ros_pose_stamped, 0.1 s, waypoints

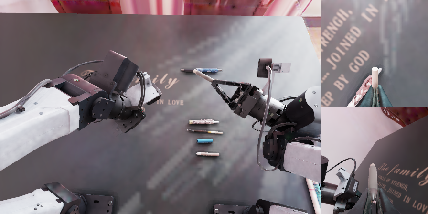R 301 -122 174, 53 85 -1, 55 -36 -75, 9. L 259 92 71, 29 -20 -94, -76 -64 -10, 3. Camera 59 -11 557, 41 6 -91, 7 -100 -3
right_pose: {position: {x: 0.3008, y: -0.1223, z: 0.1739}, orientation: {x: -0.709, y: -0.057, z: -0.420, w: 0.564}}
right_gripper: {position: 0.0092}
left_pose: {position: {x: 0.2590, y: 0.0916, z: 0.0707}, orientation: {x: 0.889, y: -0.422, z: 0.177, w: 0.026}}
left_gripper: {position: 0.0033}

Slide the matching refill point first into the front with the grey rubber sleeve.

right_pose: {position: {x: 0.3013, y: -0.1227, z: 0.1743}, orientation: {x: -0.709, y: -0.055, z: -0.418, w: 0.565}}
right_gripper: {position: 0.0000}
left_pose: {position: {x: 0.2842, y: 0.0831, z: 0.0982}, orientation: {x: 0.911, y: -0.311, z: 0.263, w: 0.063}}
left_gripper: {position: 0.0000}
